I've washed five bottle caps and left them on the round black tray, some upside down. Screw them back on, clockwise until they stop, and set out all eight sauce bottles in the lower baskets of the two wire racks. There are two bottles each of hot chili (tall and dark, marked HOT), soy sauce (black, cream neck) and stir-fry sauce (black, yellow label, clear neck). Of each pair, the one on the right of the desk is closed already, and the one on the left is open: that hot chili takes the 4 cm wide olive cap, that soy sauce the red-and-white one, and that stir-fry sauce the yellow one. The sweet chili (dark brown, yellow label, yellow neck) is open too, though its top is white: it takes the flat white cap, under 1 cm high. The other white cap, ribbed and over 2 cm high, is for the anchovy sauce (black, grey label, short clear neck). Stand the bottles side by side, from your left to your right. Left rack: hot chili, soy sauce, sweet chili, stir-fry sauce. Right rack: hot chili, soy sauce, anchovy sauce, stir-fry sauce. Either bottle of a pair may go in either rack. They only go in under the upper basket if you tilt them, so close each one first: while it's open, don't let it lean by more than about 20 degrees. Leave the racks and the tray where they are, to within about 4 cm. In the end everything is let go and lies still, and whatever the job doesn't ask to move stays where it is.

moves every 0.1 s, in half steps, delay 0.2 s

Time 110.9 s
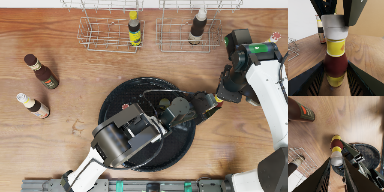C571 R563682315502600502461502408030 L566703317591517537538498408048

L502502493
L502502493
R497500500500496503514 L502502493
L503502495
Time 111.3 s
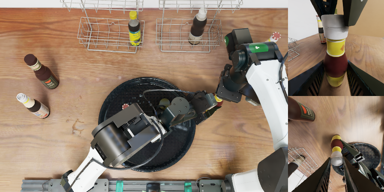C571 R563681315501600502461502408030 L566703317591517537538498408048

R503504497499496498496 L503500495
R515508493498496491490 L503500495
R518488493498496488500 L502498496
R521468494497496490500 L503500495
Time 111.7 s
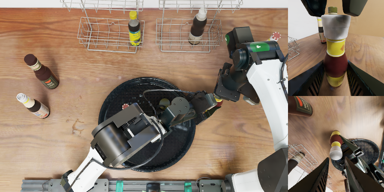C571 R560680316495600503461501408033 L566704317591517537538498408048

R529450494504488486500 L502500496
R534448501513478484500
R551454490524458478500
R566450483534440472500
